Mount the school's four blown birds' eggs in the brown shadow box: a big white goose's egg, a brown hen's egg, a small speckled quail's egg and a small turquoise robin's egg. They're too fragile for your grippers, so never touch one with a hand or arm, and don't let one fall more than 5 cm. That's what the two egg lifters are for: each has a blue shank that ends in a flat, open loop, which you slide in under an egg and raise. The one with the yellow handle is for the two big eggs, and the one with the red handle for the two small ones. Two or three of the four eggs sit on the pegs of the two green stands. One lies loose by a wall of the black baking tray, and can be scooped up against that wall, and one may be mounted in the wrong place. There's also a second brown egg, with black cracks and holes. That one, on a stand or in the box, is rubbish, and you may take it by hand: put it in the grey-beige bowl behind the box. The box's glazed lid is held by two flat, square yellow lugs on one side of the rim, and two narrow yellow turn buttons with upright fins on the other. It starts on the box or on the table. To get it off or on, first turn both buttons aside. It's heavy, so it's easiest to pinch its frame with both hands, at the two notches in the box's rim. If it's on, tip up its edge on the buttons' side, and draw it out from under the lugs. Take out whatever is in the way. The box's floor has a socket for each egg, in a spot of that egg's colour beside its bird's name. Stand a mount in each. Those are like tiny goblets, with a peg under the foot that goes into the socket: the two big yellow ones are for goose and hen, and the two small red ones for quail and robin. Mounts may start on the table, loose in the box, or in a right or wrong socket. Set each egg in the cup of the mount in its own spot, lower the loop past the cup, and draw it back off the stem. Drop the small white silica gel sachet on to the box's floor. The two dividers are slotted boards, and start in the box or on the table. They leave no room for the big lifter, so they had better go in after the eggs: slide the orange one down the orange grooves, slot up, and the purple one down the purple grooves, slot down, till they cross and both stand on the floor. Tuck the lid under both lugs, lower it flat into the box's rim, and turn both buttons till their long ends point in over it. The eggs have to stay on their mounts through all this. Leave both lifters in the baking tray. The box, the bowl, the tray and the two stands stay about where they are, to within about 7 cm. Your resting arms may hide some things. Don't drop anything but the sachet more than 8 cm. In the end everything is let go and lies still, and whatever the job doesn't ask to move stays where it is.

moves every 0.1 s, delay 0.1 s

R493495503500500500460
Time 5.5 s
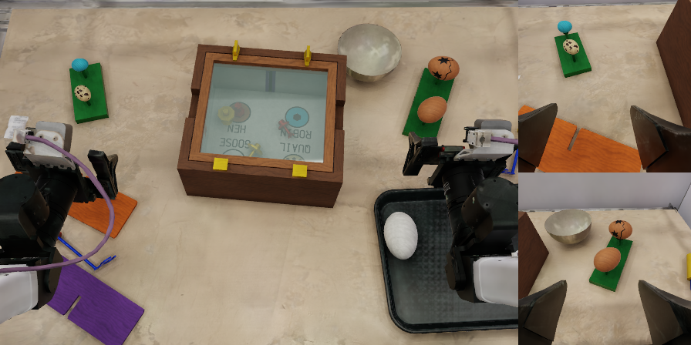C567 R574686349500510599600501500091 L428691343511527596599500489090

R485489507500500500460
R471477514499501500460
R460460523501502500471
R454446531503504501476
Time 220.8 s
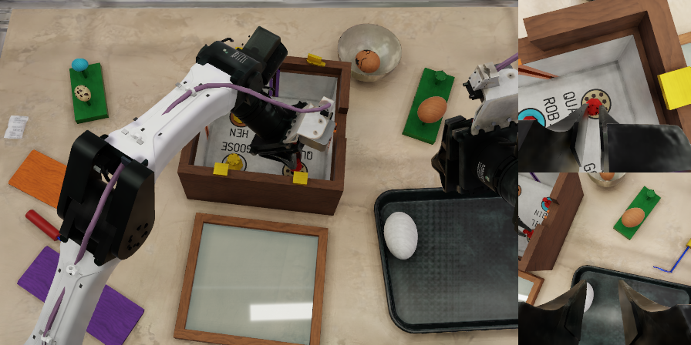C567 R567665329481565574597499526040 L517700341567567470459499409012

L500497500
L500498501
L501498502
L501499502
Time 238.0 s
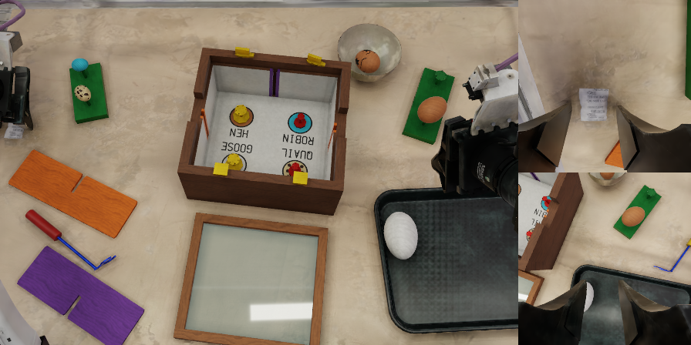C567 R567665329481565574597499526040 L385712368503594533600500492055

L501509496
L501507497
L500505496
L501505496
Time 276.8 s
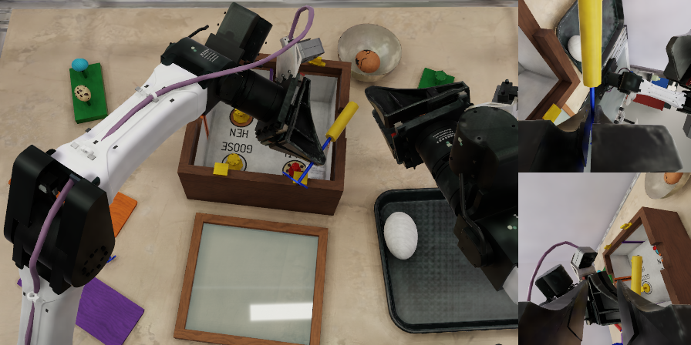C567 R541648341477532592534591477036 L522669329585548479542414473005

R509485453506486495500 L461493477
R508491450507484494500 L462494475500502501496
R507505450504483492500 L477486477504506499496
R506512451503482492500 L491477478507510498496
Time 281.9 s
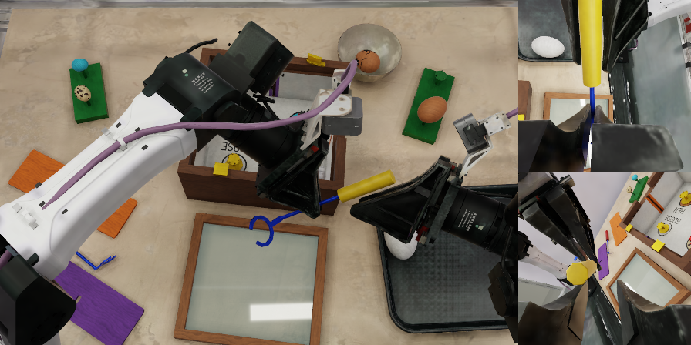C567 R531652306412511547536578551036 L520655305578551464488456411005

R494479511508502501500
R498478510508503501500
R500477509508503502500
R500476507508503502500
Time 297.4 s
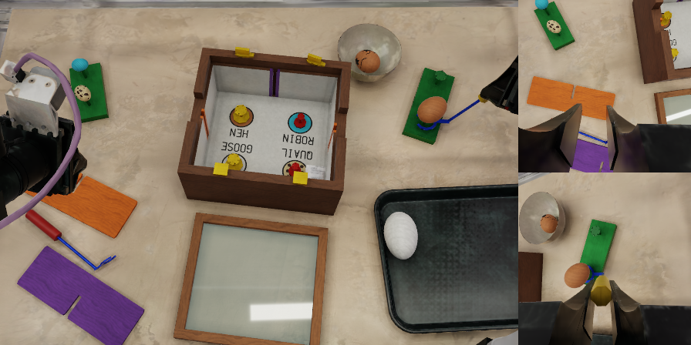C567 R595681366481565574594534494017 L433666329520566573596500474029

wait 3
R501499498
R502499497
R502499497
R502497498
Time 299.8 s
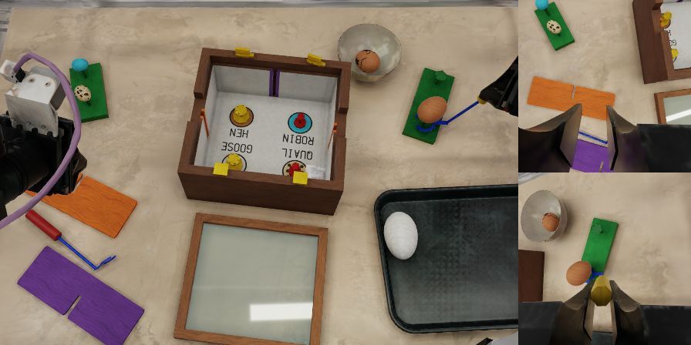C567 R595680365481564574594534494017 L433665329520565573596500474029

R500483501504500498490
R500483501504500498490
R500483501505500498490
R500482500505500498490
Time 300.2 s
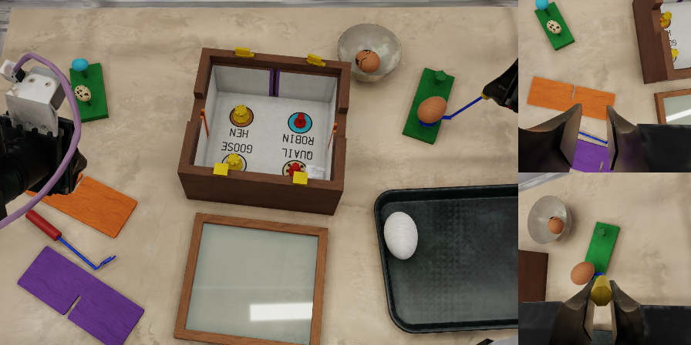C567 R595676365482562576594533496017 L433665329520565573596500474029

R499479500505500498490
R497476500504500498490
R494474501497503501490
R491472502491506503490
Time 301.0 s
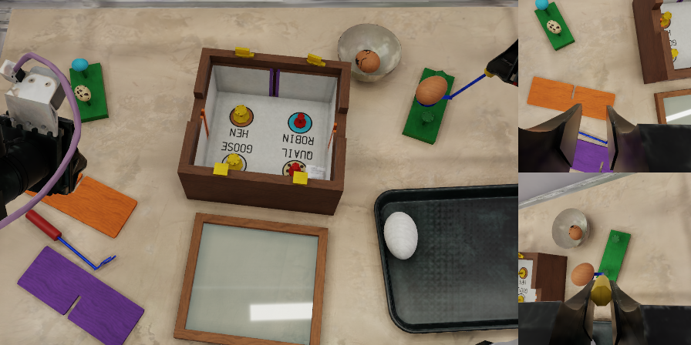C567 R588661365482562577594534495017 L433665329520565573596500474029

R467485507497502500490
R469481509
R465478511500501499490
R464478512
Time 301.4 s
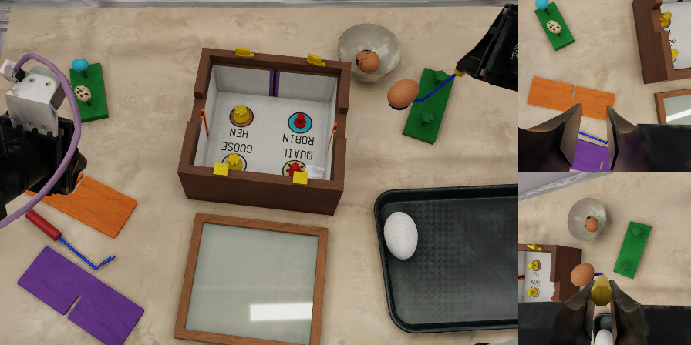C567 R576658364479565573594535496017 L433665329520565573596500474029

R467479511500502499490
R465484512500502499490
R464488512499502500490
R466493513499502499490
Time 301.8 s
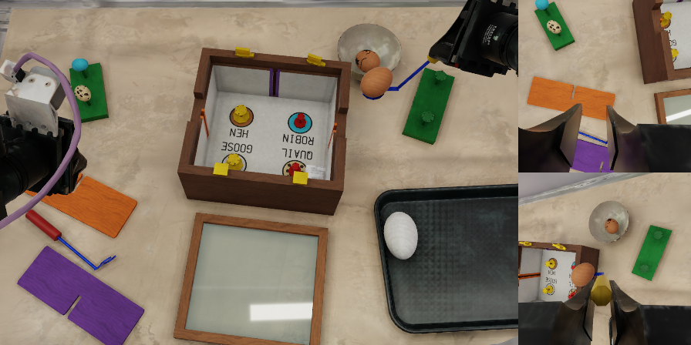C567 R564651365476564573594535500017 L433665329520565573596500474029

R463495514498502499490
R461496514499502499490
R465496515499502499490
R465498514
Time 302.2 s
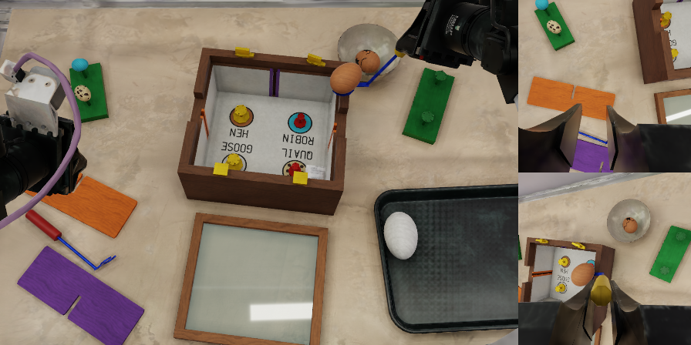C567 R551649366474564572594535503017 L433665329520565573596500474029

R467499514500502499490
R463501515
R458502515501501499490
R466502515
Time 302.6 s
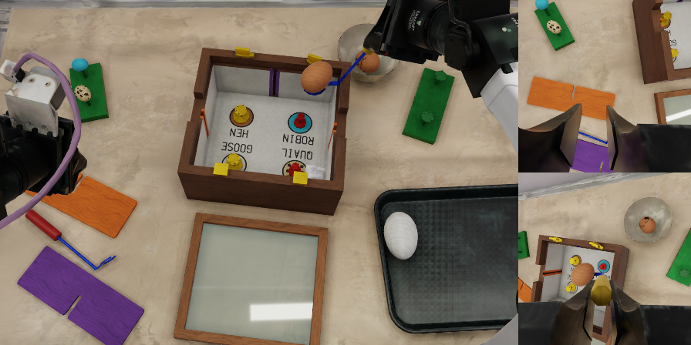C567 R539649367472565570594535506017 L433665329520565573596500474029

R466503515501502499490
R465504516501503500490
R464503517502503500490
R458506515502502500490
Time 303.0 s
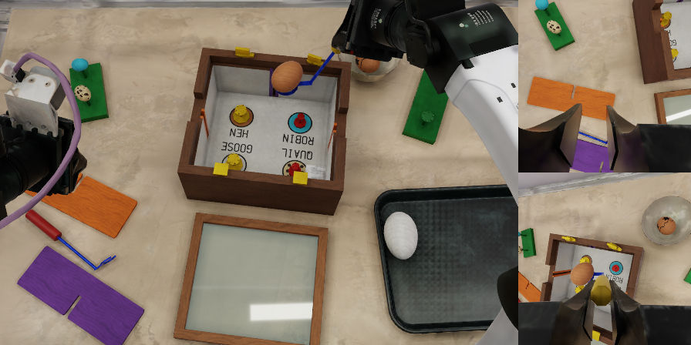C567 R528650368470565569593535508017 L433665329520565573596500474030

R456508515502501499490
R461506517502502499490
R468514518503503500490
R477523517502504500490
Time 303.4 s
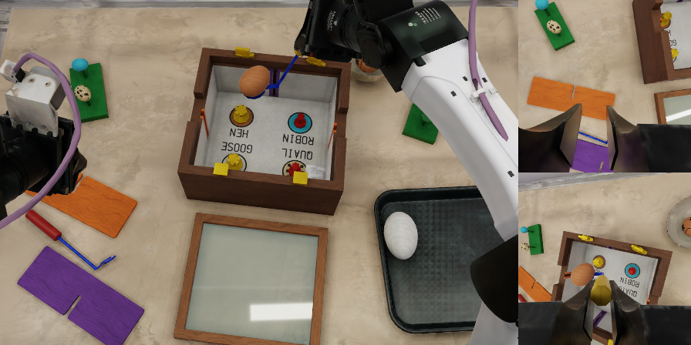C567 R515653369467566567593535511017 L433665329520565573596500474030

R487532516503504499490
R491538516503504499490
R493540515502504499490
R493531514503504500490
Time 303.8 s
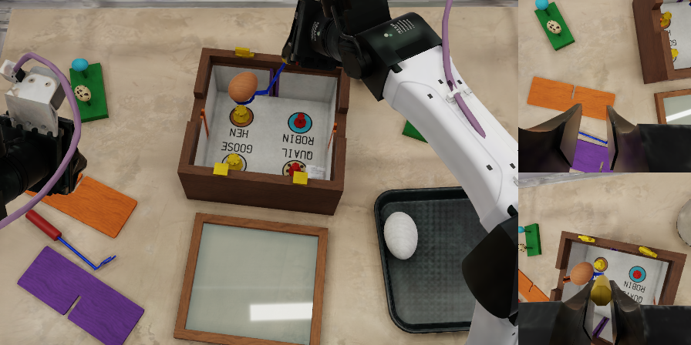C567 R512661370468567567593535511017 L433665329520565573596500474030

R492521515504503500490
R493518514504503500490
R493517512503503500490
R494516511503503499490
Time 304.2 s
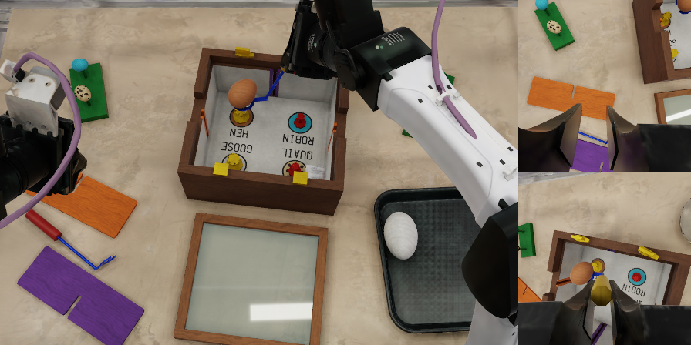C567 R511666371467566568593535511017 L433665329520565573596500474030

R495517510502503499490
R495517509502503499490
R495519508502503499490
R496520507501503499490
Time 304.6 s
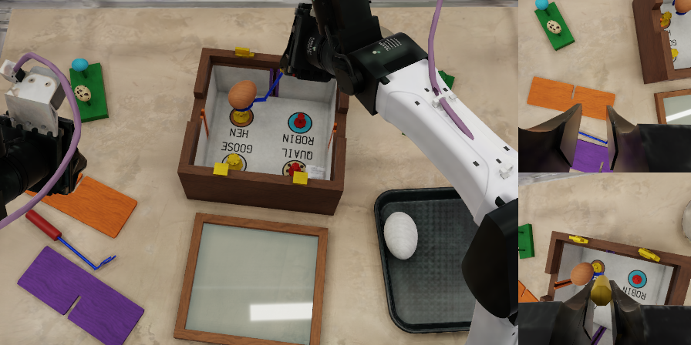C567 R511668372467565568593535511017 L433665329520565573596500474030

R496516508502503499490
R495510508502503499490
R495508509502503499490
R495508508502503499490
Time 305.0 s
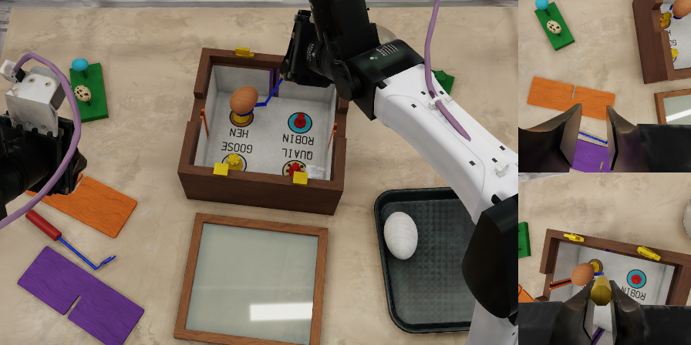C567 R511671371467566568593535511017 L433665329520565573596500474030

R496508508502503499490
R496507508502503499490
R496508507501503499490
R498508505
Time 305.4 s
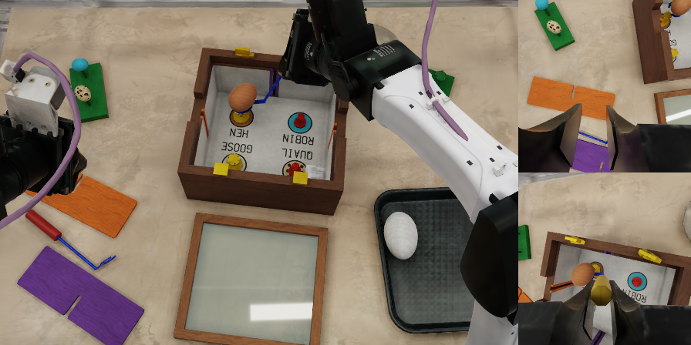C567 R511671372468565569593535510017 L433665329520565573596500474030

R499504503
R500498502
R500494502
R500494501
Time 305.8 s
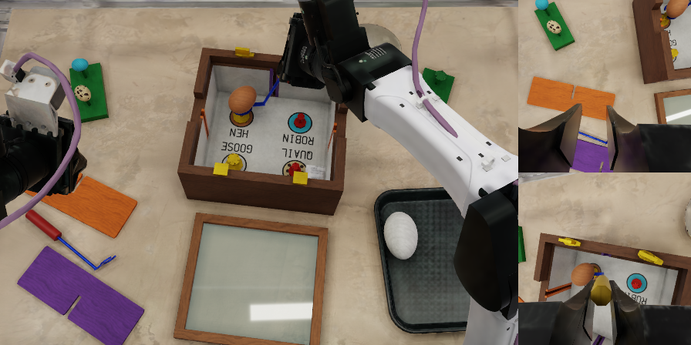C567 R510674373471566569594534508017 L433665329520565573596500474030

R499495500
R499495500
R499495500
R500495500
R500495500
R499495500
R500495500
R500496500
R500495500
R499496500
R500496500
R500496500
R500497500
R500497500
hold
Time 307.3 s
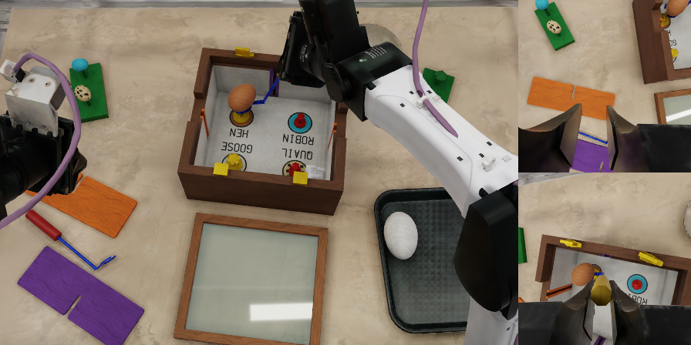C567 R510673373470565570594534508017 L433665329520565573596500474030

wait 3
R500502498
R499504497
R499505497
R498507496500499500490
R498507496
R498507496
R499508496
R499508495
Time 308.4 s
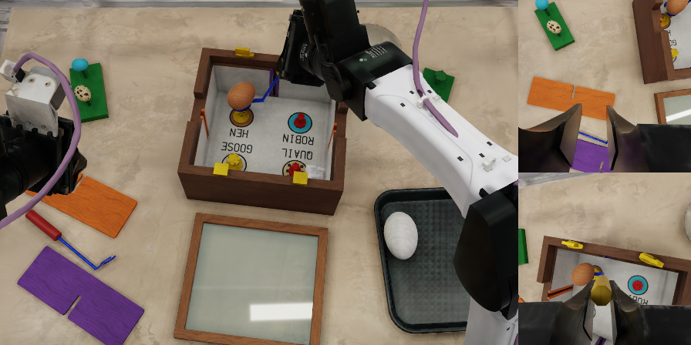C567 R510673374470564570594534508017 L433665329520565573596500474030

R499507495
R499504497
hold
R500498501
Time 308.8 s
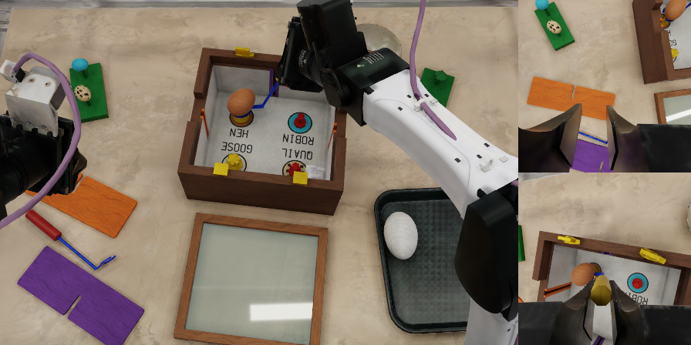C567 R510675372470565570594534509017 L433665329520565573596500474030

hold
hold
hold
R501502499
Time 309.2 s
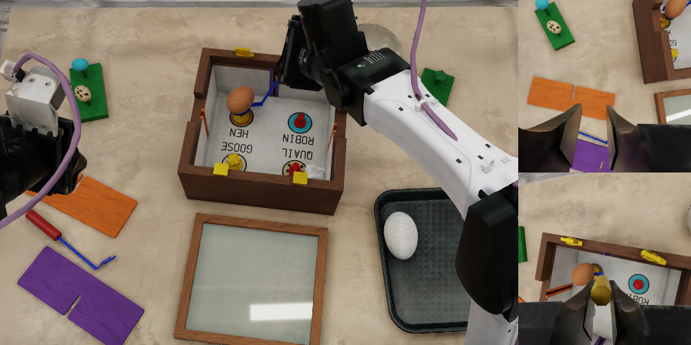C567 R510675373470564570594534509017 L433665329520565573596500474030

R501502499
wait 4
R500503500
R500505500
R500507501499500499490
R500507501
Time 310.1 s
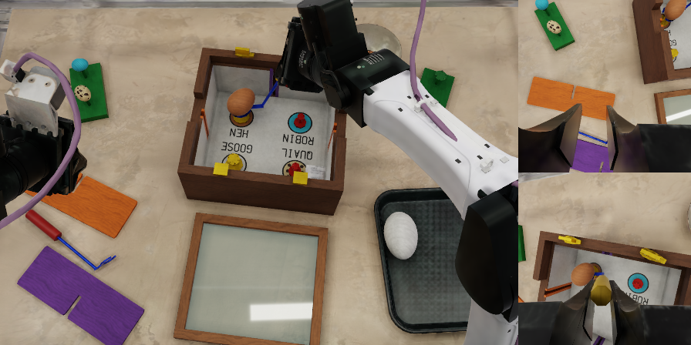C567 R510676372470565570594534509017 L433665329520565573596500474030

R499507502499501499490
R499510502
R499512502498500499490
R499514502
R499516502497500499490
R499518502497500498490
R499518502497500498490
R499518503497501498490
R499518502497500498490
R499518502497500498490
R499518502497500499490
R499518502497500499490
R499517502497500499490
R500515502497500499490
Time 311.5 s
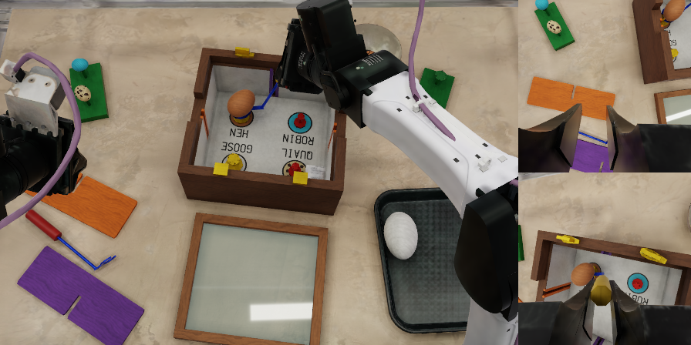C567 R510677372470566569594534508017 L433665329520565573596500474030

R500509501
hold
R501497501
R501496501
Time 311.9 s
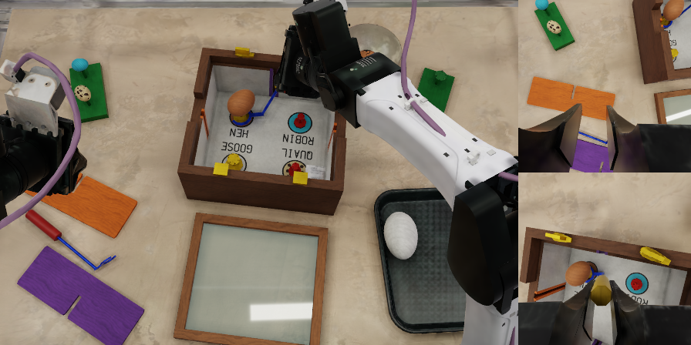C567 R510681373471568567594533508017 L433665329520565573596500474030

R501496501
R501496501
R501496501
R501496501
R500497500
R500497500
R500497500
R500497500
R500497500
R500497500
R500497500
R500497500
R500497500
R502496500
R505495499501501500490
R504496499
R503496499
R503496498
R503496498
R503496498
R503496498
R503496498
R502498499
hold
R500503499
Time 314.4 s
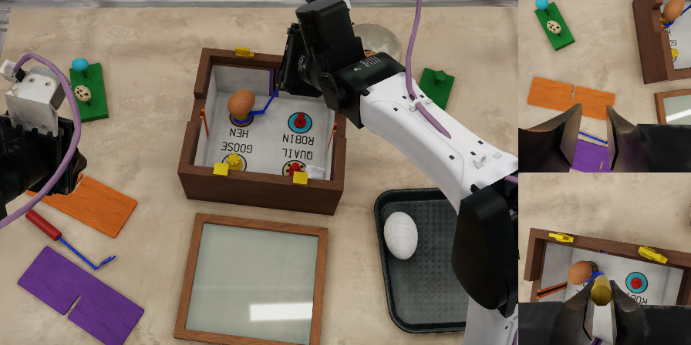C567 R510679372470567568594533508017 L433665329520565573596500474030

R500503500
R500502500
hold
hold
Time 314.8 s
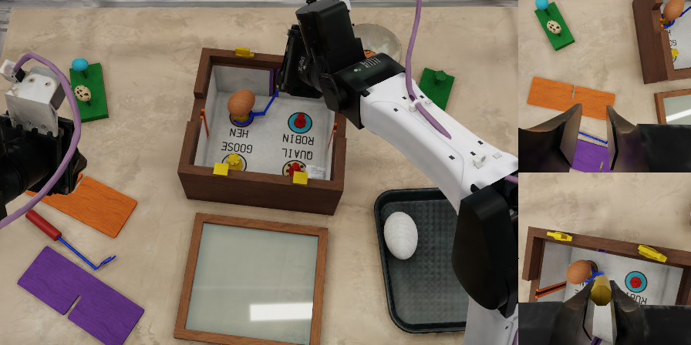C567 R510680372471567568594533508017 L433665329520565573596500474030

R502501502
R505501504500501500490
R508501505500502500490
R509501506
R509501505499502500490
R508501505500502500490
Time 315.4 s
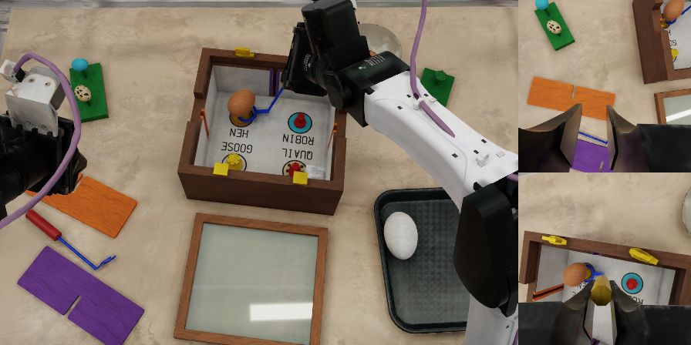C567 R513680373472567568594533506017 L433665329520565573596500474030

R508501505500502500490
R508501505
R508501504
R509501503
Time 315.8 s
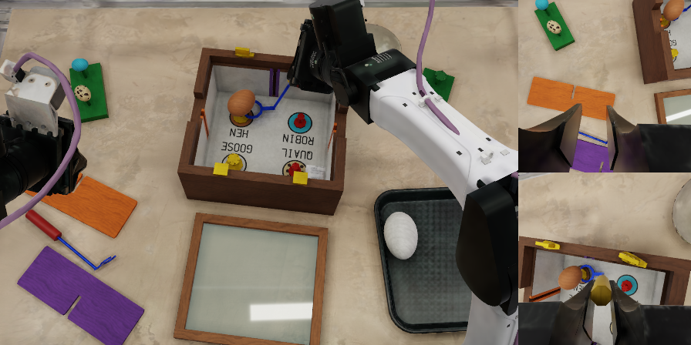C567 R515680375474567569594533504017 L433665329520565573596500474030

R509501502501499500490
R509502500
R509500499502496500490
R508496500503496501490
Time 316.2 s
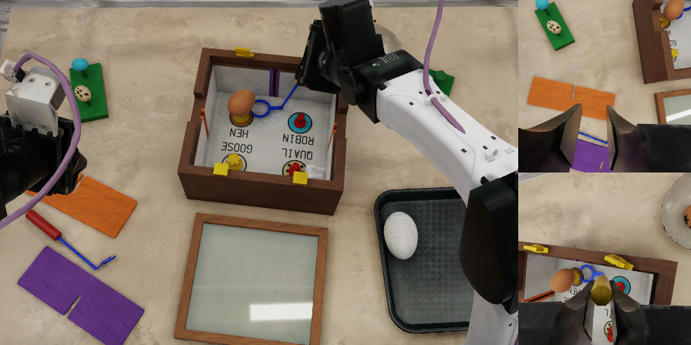C567 R519682375475568569594533502017 L433665329520565573596500474030

R507494501504495501490
R507493502504495501490
R506495501504495501490
R506496501503495501490
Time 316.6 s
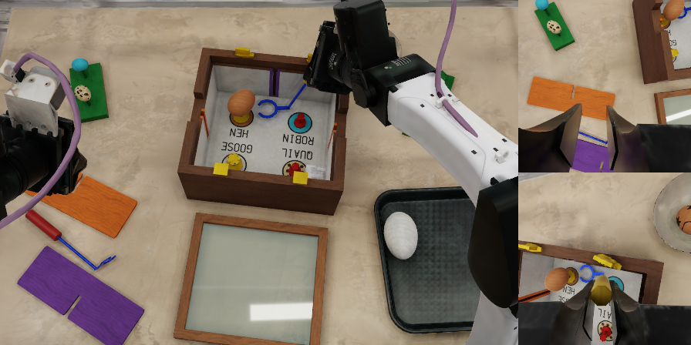C567 R522682376473566570594534504017 L433665329520565573596500474030

R503490500503496500490
R500482500502496500490
R498475500502497500490
R498469500502497500490
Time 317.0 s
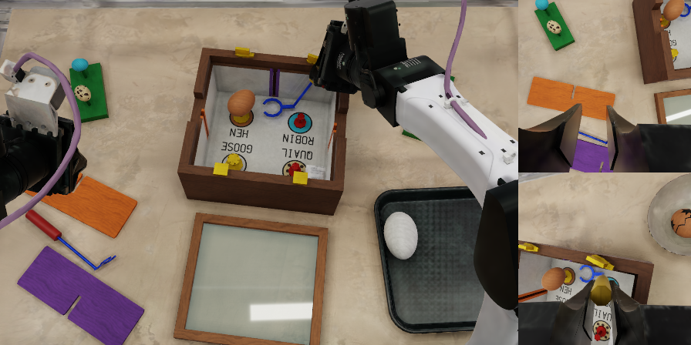C567 R525681376472566570594534506017 L433665329520565573596500474030

R497464501502497500490
R497460501502497500490
R497461500502497500490
R498463498
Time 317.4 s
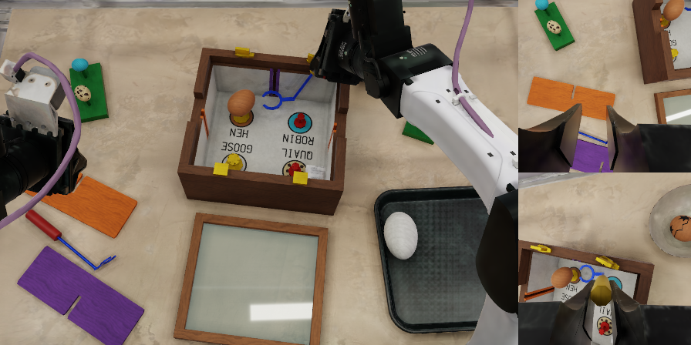C567 R524674376471565570594534507017 L433665329520565573596500474030

R498463497
R499461497
R499453497
R500450496
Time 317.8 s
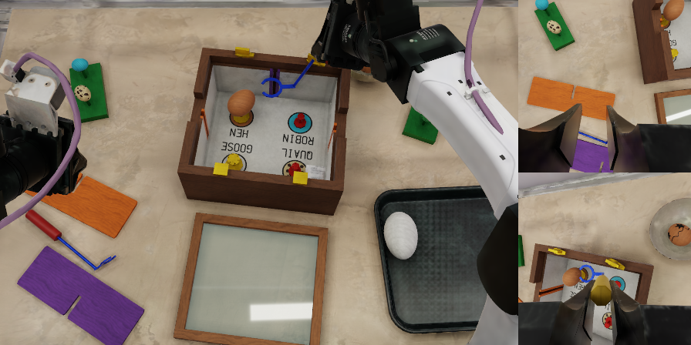C567 R524664377470564571594535508017 L433665329520565573596500474030

R511457492
R521469489497499498490
R534484484495499496490
R541485481495500496490
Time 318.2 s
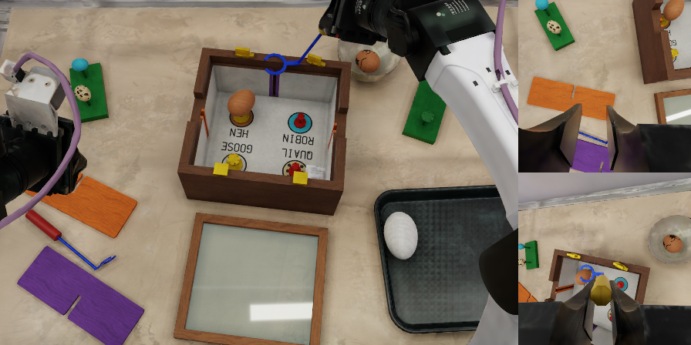C567 R527651376470562573593535508017 L433665329520565573596500474030

R540477480498499497490
R538477476
R537484473500497498490
R537495471499496498490
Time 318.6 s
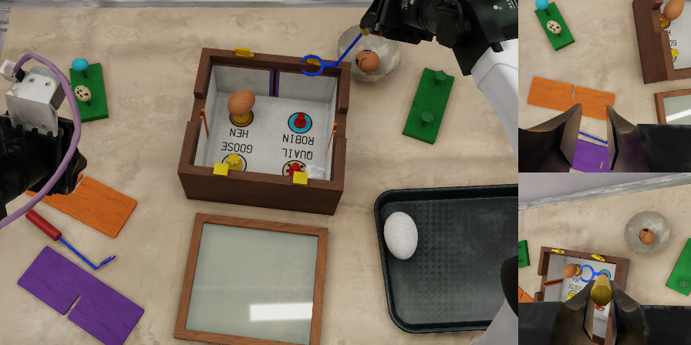C567 R541645372474563573594533505017 L433665329520565573596500474030

R524505478497496498490
R522511478496496498490
R522514477496496498490
R527517471496496499490
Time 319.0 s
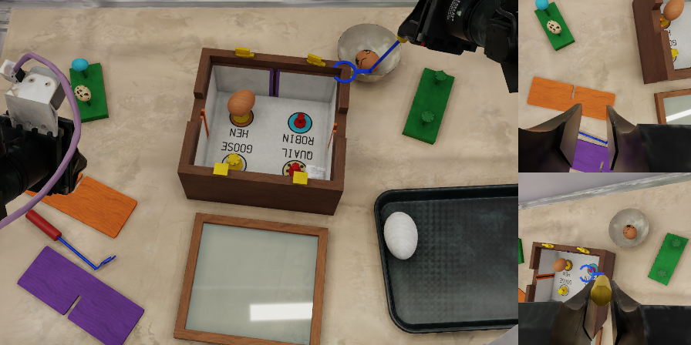C567 R552643366476563573595532504017 L433665329520565573596500474030

R521508479499496499490
R521506479500496499490
R518508478501495499490
R522517472499495499490
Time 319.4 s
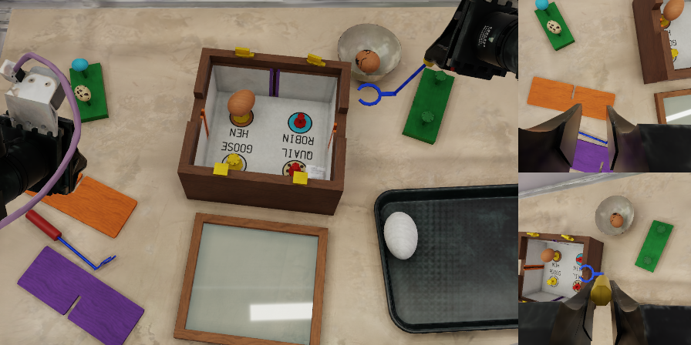C567 R561646358477565572595531502017 L433665329520565573596500474030

R517513480500496500490
R517511481501496500490
R516512480502495500490
R519519473500495500490
